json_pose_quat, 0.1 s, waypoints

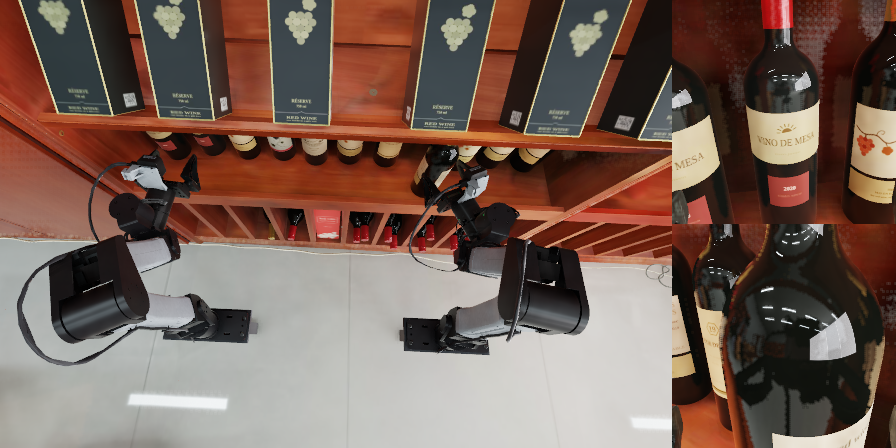R 381 -269 154, 90 43 -1, 43 -90 -2, 97. L 373 386 175, 100 -8 0, -8 -100 0, 90. Camera -10 -14 837, 33 0 -94, 5 -100 1
{"right": {"position": [0.381, -0.269, 0.154], "rotation": [0.163, -0.696, -0.150, -0.683], "gripper": 0.097}, "left": {"position": [0.373, 0.386, 0.175], "rotation": [0.029, 0.707, -0.029, 0.706], "gripper": 0.090}}

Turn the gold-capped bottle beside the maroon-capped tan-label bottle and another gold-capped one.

{"right": {"position": [0.378, -0.270, 0.157], "rotation": [0.022, -0.708, -0.012, -0.706], "gripper": 0.098}, "left": {"rotation": [0.032, 0.709, -0.033, 0.704], "gripper": 0.091}}
